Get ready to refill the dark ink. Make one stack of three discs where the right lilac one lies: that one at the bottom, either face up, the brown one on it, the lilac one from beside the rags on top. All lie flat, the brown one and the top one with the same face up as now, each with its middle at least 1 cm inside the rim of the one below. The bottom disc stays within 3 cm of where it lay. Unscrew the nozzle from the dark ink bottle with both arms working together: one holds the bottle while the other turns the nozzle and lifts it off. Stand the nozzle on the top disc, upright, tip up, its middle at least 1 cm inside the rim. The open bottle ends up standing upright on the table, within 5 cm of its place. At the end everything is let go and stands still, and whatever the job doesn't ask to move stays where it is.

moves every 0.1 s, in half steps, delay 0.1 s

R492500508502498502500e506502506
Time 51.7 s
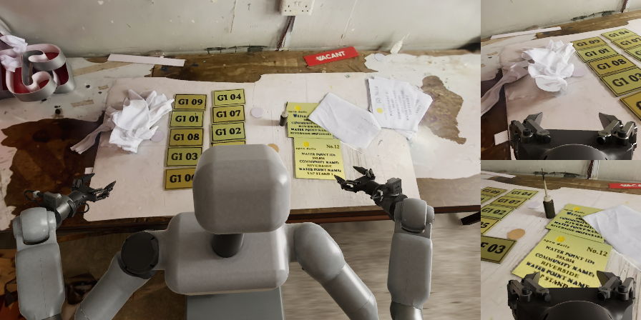C563 R603747363465559573591502542090e606711221 L380741354526556578594503467090e388712213

R468498533504494506500e521510521
R437496563508490510500e542520546
R400492590511484517500e561524571
R363488602511478521500e574524595
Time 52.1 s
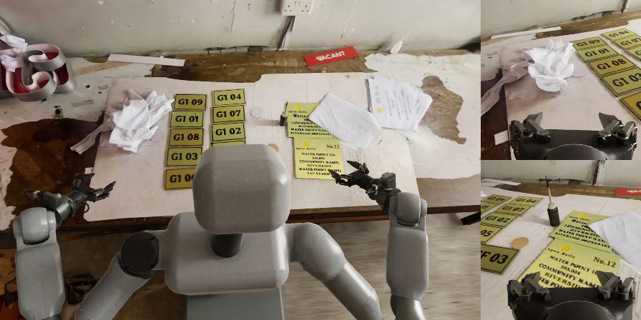C563 R593746373457553574588507546090e613713229 L380741354526556578594503467090e388712213

R337486607507474520500e583520622
R317484600505470518500e584508644
R308490585499470512500e579490660
R311504565494472506500e568468667
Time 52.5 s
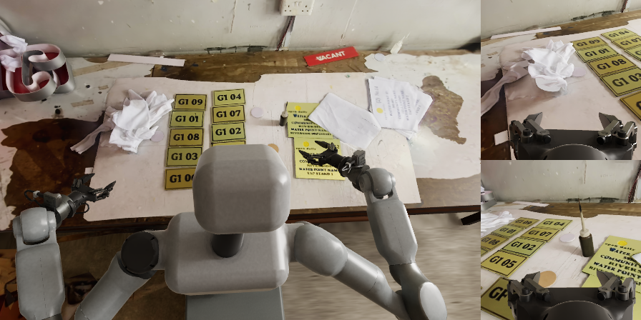C563 R561744394440544567579517559090e626714253 L380741354526556578594503467090e388712213

R322518544488476497500e556444671
R351538523485480487500e539422664
R386554507483484477500e523402653
R430568499481492471500e506388634
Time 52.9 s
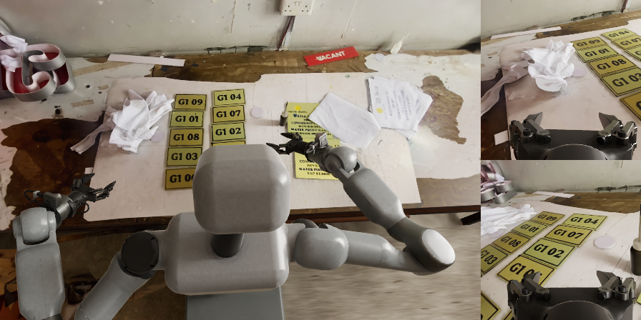C563 R533751400436554555573520565090e635702283 L380741354526556578594503467090e388712213

R472574495484498465500e493384614
R508574492486502461500e482382593
R540558496488506459500e475386569
R552540500494508466500e474404549
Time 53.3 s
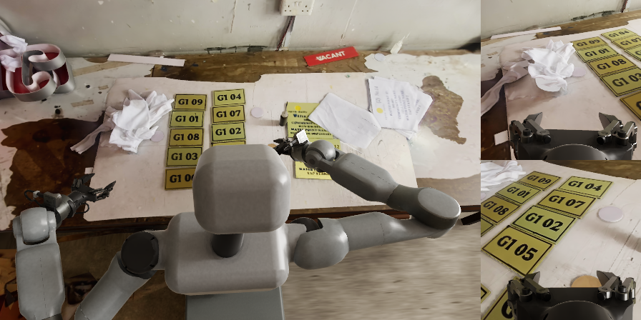C563 R534766400453573550579509561090e633682301 L380741354526556578594503467090e388712213

R548530498495506474500e477428531
R534516498497504482500e485456517
R514504501498502492500e494480508
hold
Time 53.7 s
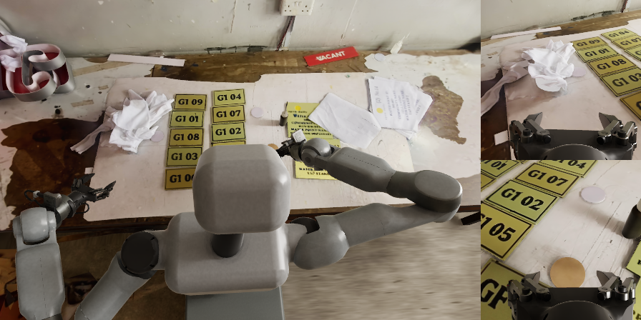C563 R541770400465580549581500558090e630671307 L380741354526556578594503467090e388712213

hold
hold
hold
R498504500500500500479
R498506502500500500479
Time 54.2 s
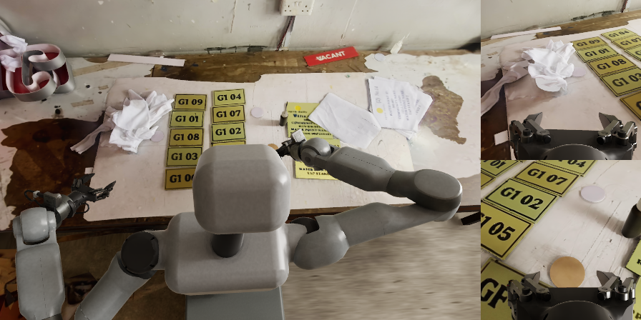C563 R541770400465580549581500558085e630670308 L380741354526556578594503467090e388712213

R498508504500500500485
R498508506e483468519
R496508506e481462521
R500510504
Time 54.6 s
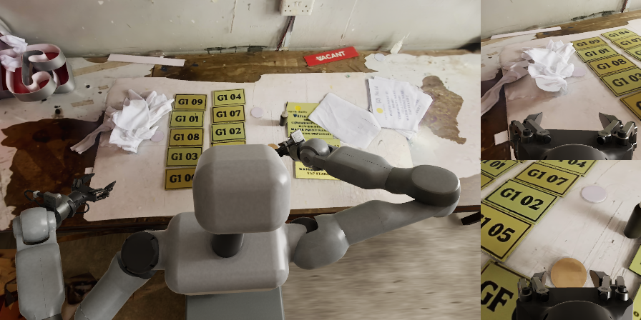C563 R540771401465579549581500558070e628668310 L380741354526556578594503467090e388712213

R500508504
R498508502
R498508504
R498508504e491488514
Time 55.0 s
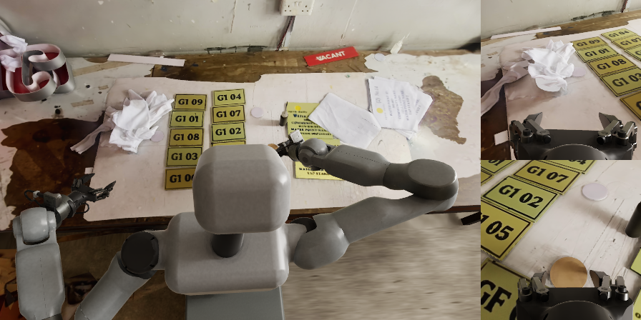C563 R539773401465580549581500558070e626665313 L380741354526556578594503467090e388712213

R500506504e492486510
R502508500
R500510502
R500512500
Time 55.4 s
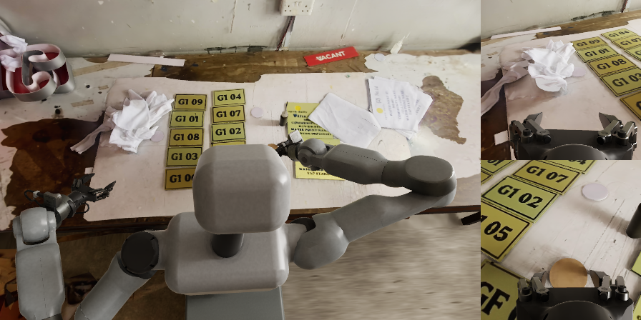C563 R539774402465579550581500558070e625664314 L380741354526556578594503467090e388712213

R500500500500500500500
R500500500
hold
hold
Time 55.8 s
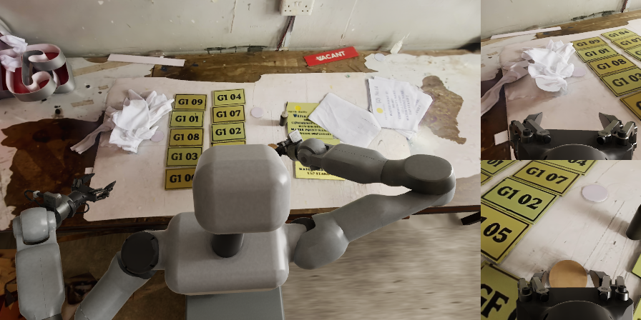C563 R539774403465579550581500558070e625664315 L380741354526556578594503467090e388712213

R500500500500500500475
R500500500500500500475
R500502498500500500482
R500502498500500500489
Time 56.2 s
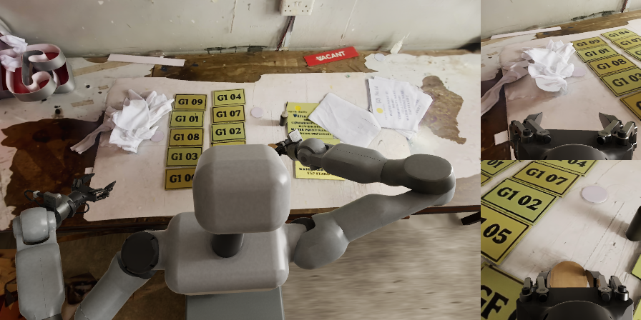C563 R539773403465579550581499558057e625663315 L380741354526556578594503467090e388712213

R500494498500500500489
R500484498500500500489
R475456515
R450432536
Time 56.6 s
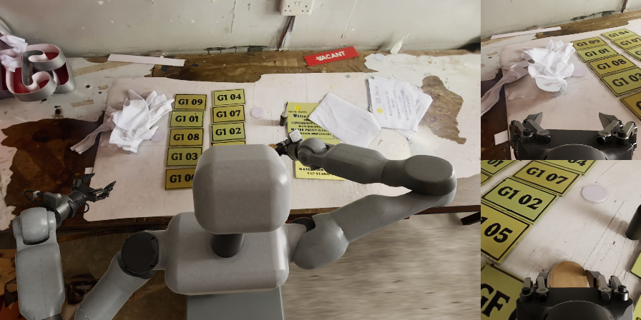C563 R537771402465580549582501558057e623661316 L380741354526556578594503467090e388712213

R440418549
R440420549
R438422549
R438420549e436434533
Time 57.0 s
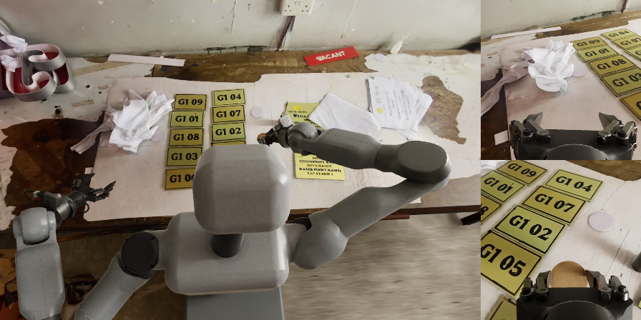C563 R526756411464579549582501558057e616653322 L380741354526556578594503467090e388712213

R463450530e457454518
R485476515
R498494504
R500494504
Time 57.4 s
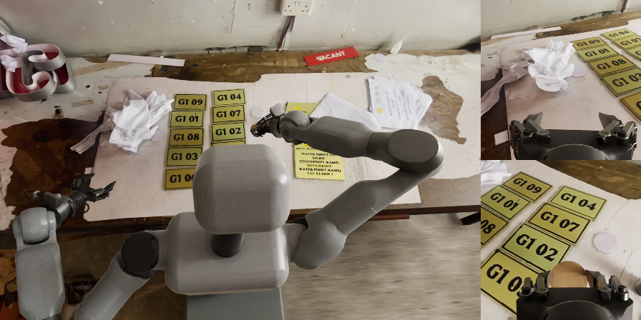C563 R521751414465579550581500558057e610646325 L380741354526556578594503467090e388712213

R500494504
R500494504
R500496504
R500498504
hold
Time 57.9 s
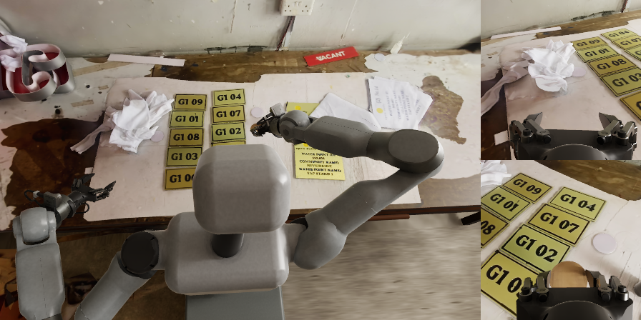C563 R521750415465579550581500558057e610646325 L380741354526556578594503467090e388712213

hold
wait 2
R503506516500504500490e491498512
R515524561498516500490e468498543
R527548609496530498490e440504579
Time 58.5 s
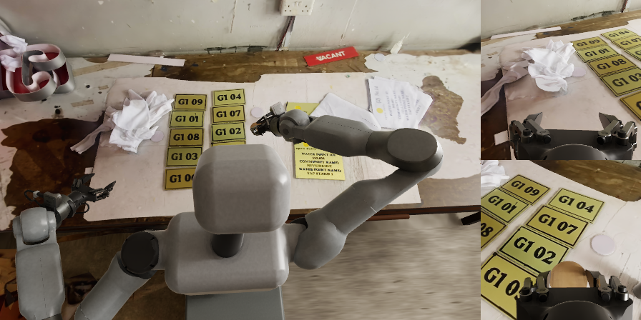C563 R522751420466579551584500554057e606647330 L380741354526556578594503467090e388712213

R530570637498538496490e417514604
R518582633498538498490e407528610
R507582608498532498490e414536596
R499560568498520498490e439530563
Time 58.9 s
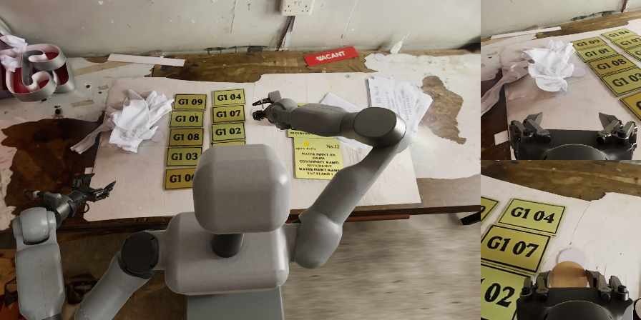C563 R527764446481579558595501530057e594650345 L380741354526556578594503467090e388712213

R495530526498506498490e471516529
R498508506
hold
hold
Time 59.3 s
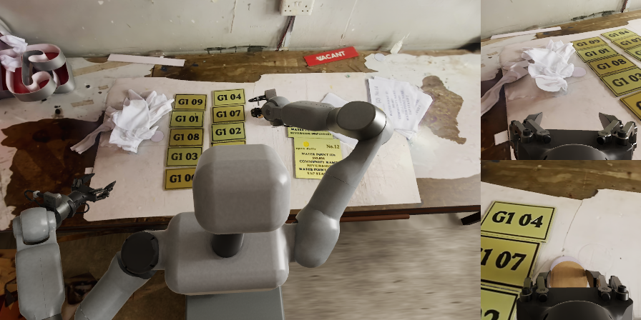C563 R526768449484580558596500527057e588653351 L380741354526556578594503467090e388712213

hold
R496508508
R493514518
R491518524
R493518524
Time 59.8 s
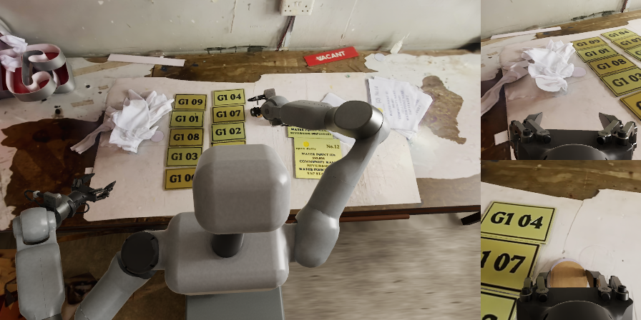C563 R525770452484580558596500527057e587654352 L380741354526556578594503467090e388712213

R495512514
R498510506
R498510502
R500508500
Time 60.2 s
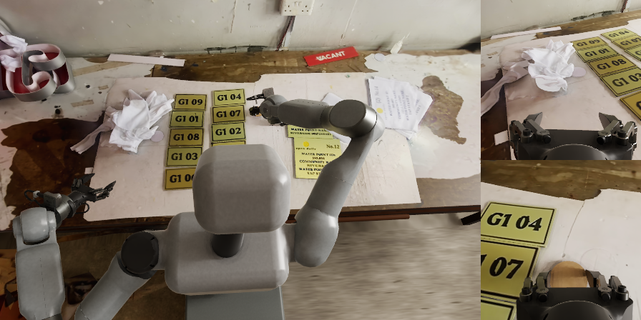C563 R525772454484580558596500527057e585656354 L380741354526556578594503467090e388712213

hold
R500500500500500500514
R500500500500500500513
R500500500500500500510
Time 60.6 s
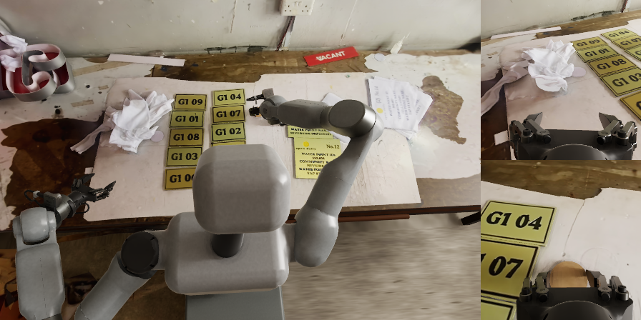C563 R525773454484580558596500527066e585656355 L380741354526556578594503467090e388712213

hold
R500490500
R500482500
R497454468
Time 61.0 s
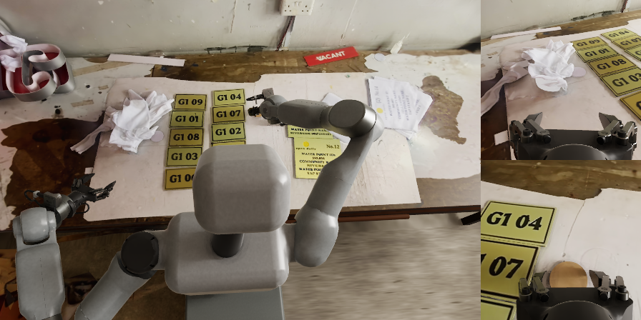C563 R525771454484580558596500528069e586654353 L380741354526556578594503467090e388712213

R495432438
R491416424
R493414424
R494412422
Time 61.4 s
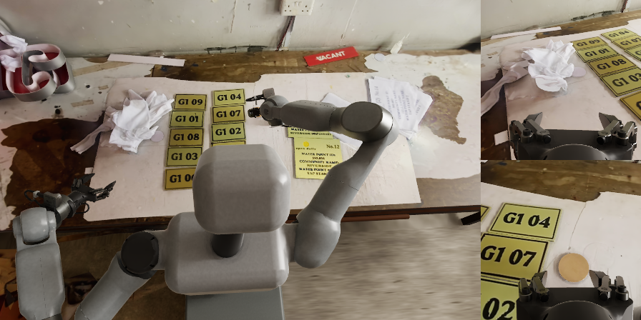C563 R524758440484580558596500527069e591646344 L380741354526556578594503467090e388712213

R494414422e549472432
R491412424e551480434
R490414421
R489414423
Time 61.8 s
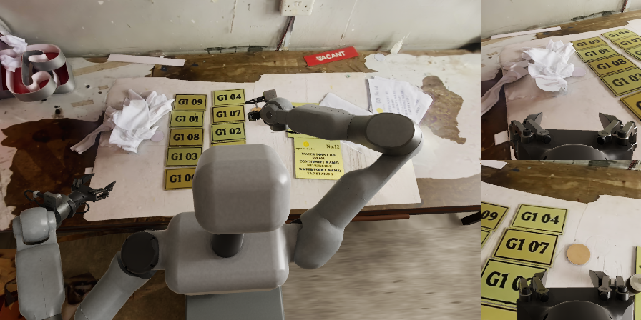C563 R523742425484580557596500527069e599640331 L380741354526556578594503467090e388712213

R491414424
R494444456
R497474486e515506487
R502498498e510510500
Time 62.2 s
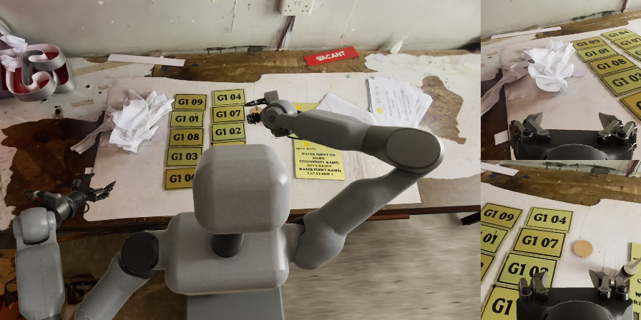C563 R522731415484580558596500527069e603637322 L380741354526556578594503467090e388712213

hold
hold
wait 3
R560528537502522498500e504512510
R684586588504560494500e511534529
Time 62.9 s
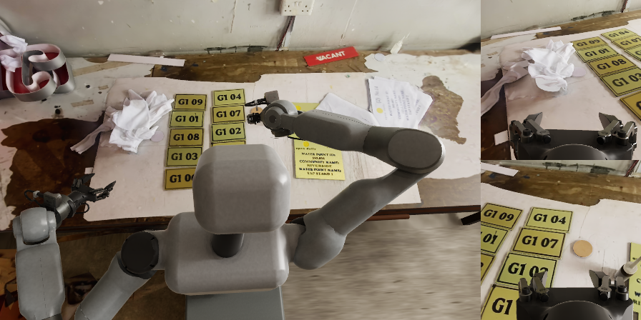C563 R525732418487579560597499523069e605639324 L380741354526556578594503467090e388712213

R728612586500570490500e515540533
R639576534496538494500e509526520
R536524506498510498500
hold
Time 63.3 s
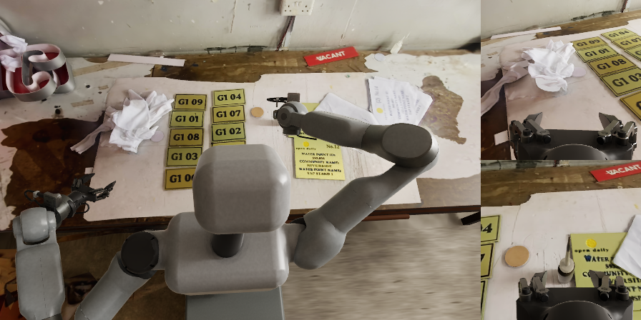C563 R553746429508579561600495493069e606643327 L380741354526556578594503467090e388712213

hold
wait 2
L500500502e496500504
L503502512500506498500e485498511
L507504524502512498500e469494525
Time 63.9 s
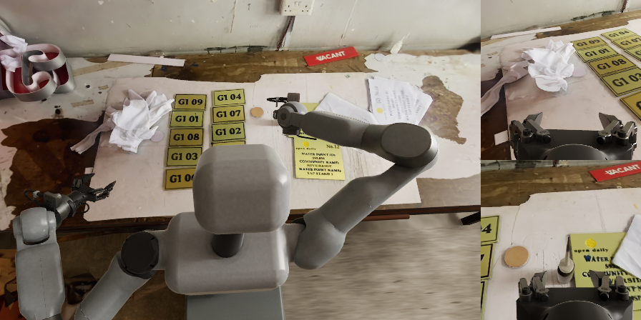C563 R553746429509579561600495492069e606643327 L381741354527556578594503465090e386712215

L510508537502516496500e456490538
L514514545500520494500e446486552
L518518553500526494500e435482567
L519522559500530496500e430480581
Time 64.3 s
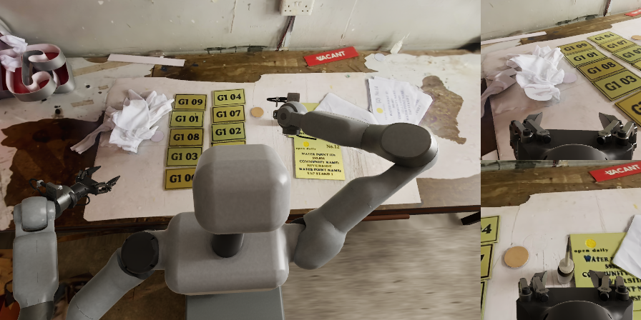C563 R553746429509579561600495492069e606643328 L385743363541554574587501451090e376709225

L523528563498532496500e430476595
L527534569496534498500e431472609
L531538571496536500500e434466623
L533542570496538502500e444462634
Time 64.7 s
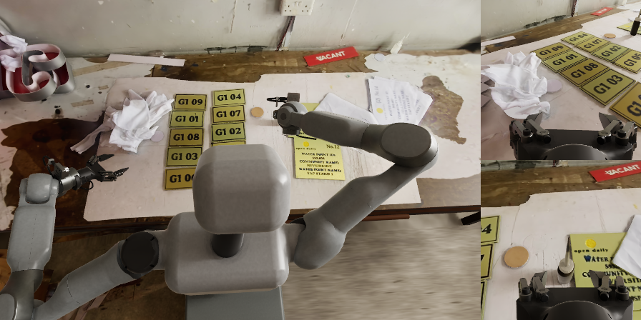C563 R553746429509579561600495492069e606643328 L392749377559554560572499430090e363703247

L533550566494540504500e453460642
L531554563492540508500e467458653
L529552563493540512500e481456657
L529552561493542514500e497456660
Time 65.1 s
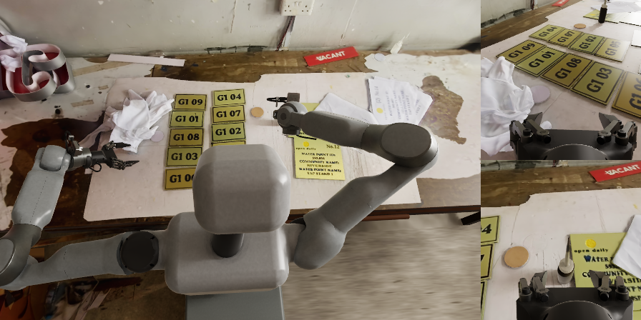C563 R553746429509579561600495492069e606643328 L400758390572559538547499412090e356695276

L525552557493542518500e513452659
L517544557495540522500e529450653
L514536555497540524500e541454644
L512530555497540526500e554458637
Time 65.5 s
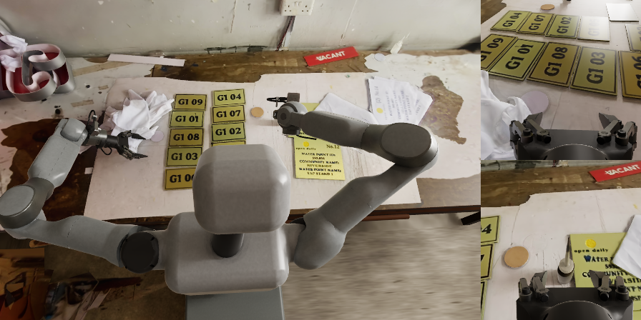C563 R553746429509579561600495492069e606643328 L407767400571570513517500401090e361686307

L510520554499538526500e562462627
L508516552501536526500e569464613
L504510548501534526500e572468599
L504498548503532524500e572472585
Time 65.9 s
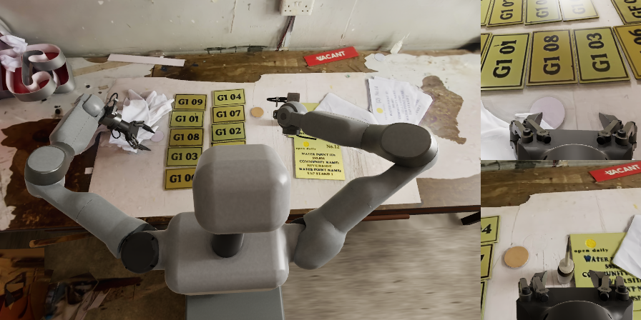C563 R553746429509579561600495492069e606643328 L410771410558581494489501401090e373679330

L504492546503528522500e569476571
L502490540503524520500e561480557
L502488534503520516500e550486544
L501490526503514512500e537490530
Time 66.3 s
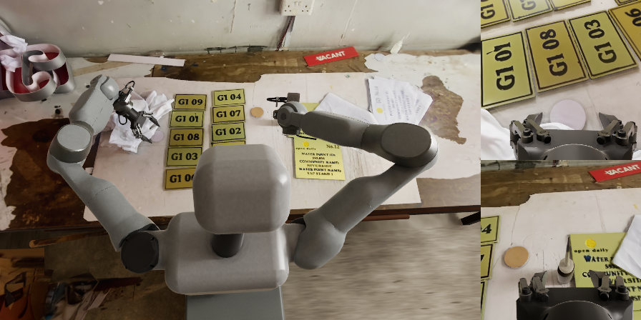C563 R553746429509579561600495492069e606643328 L412769418545588486471500404090e385675342

L499494516502508506500e521494517
L498496506e510498506
L496500504
hold
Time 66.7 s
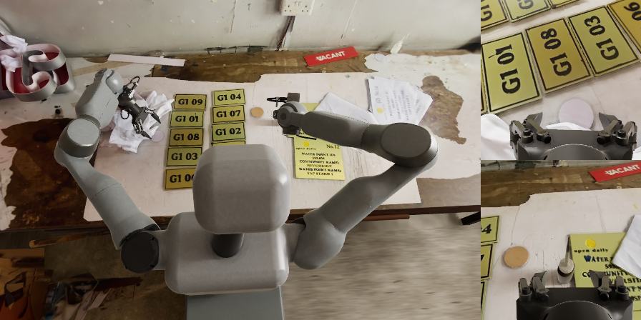C563 R553746429509579561600495492069e606643328 L412768420542590485467500405090e389674346

hold
hold
hold
L500502496500500500480
L500504494500500500480
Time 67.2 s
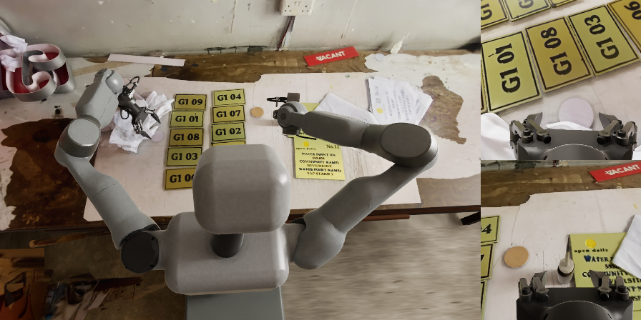C563 R553746429509579561600495492069e606643328 L412768420542590485467500406084e389674346

L500506492500500500485
L500506492
L500504492
L500504492
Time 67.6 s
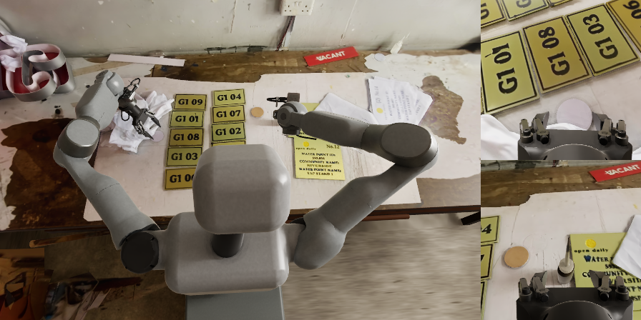C563 R553746429509579561600495492069e606643328 L412770418542590485467500406070e388673345

L500504492
L498506492e502486496
L498504492e502484498
L498502494
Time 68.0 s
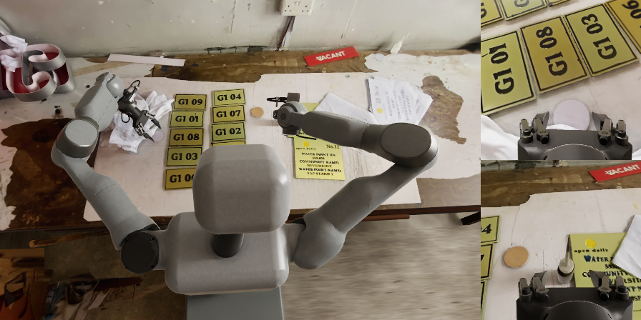C563 R553746429509579561600495492069e606643328 L412771417542590485468500405070e388672344

L504502498
L504506498
L502508498
L502508498
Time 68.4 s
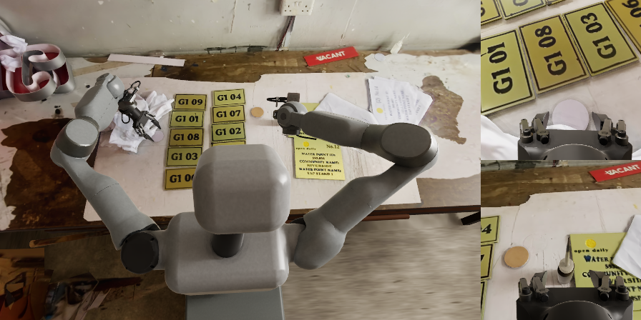C563 R553746429509579561600495492069e606643328 L412771417542590486467500405070e388672344

L500510498
L500510498
L500510498
L500508498
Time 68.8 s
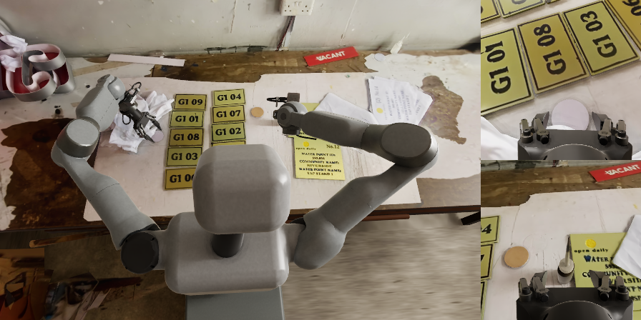C563 R553746429509579561600495492069e606643328 L412773417542590486468500405070e388672345

L502508498
L502510498
L502512498
L500500500
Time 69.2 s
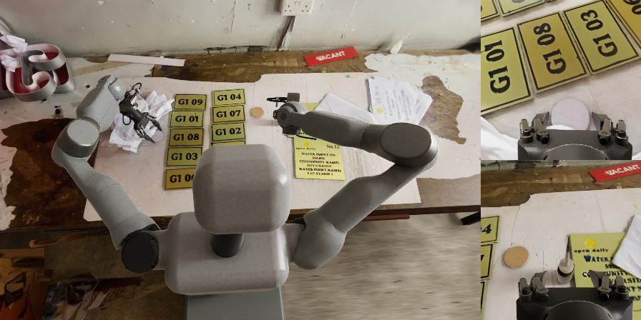C563 R553746429509579561600495492069e606643328 L413774417542590485467500406070e388673345

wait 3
L500500500500500500476
L500500500500500500476
L500502500500500500482
L500502498500500500489
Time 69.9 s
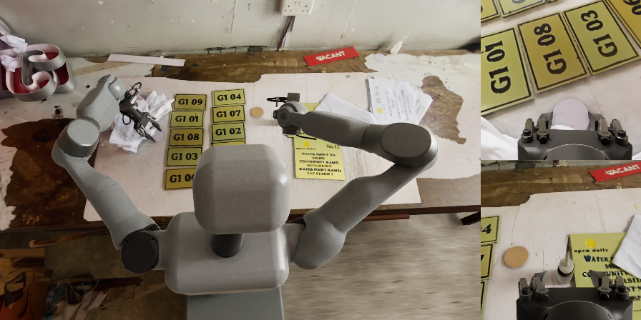C563 R553746429509579561600495492069e606643328 L413773417542589485467500405058e388672345

L508494494500500500489
L517484489500500500489
L545454488
L566430493
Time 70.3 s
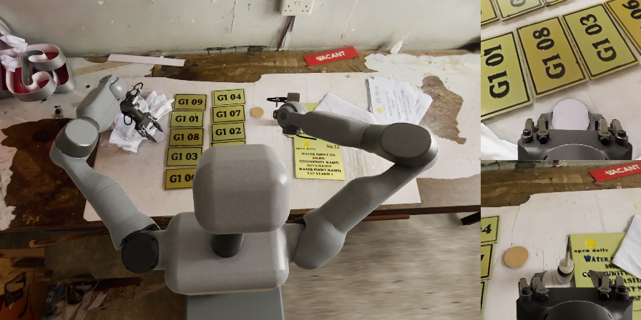C563 R553746429509579561600495492069e606643328 L416770415542590485468499405058e388670344

L550448498
L522480499e510480498
Le506490500
hold
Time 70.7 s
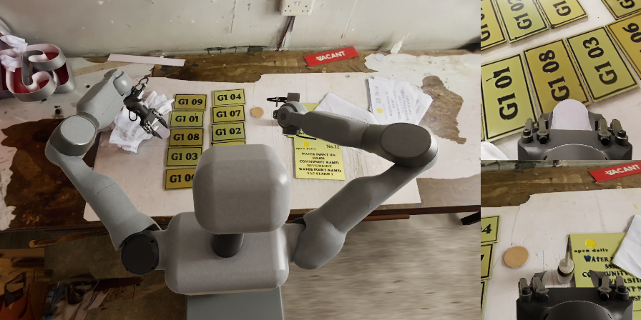C563 R553746429509579561600495492069e606643328 L422764415542590485468500405058e389665342

L502496500
L502496500
L502496500
hold
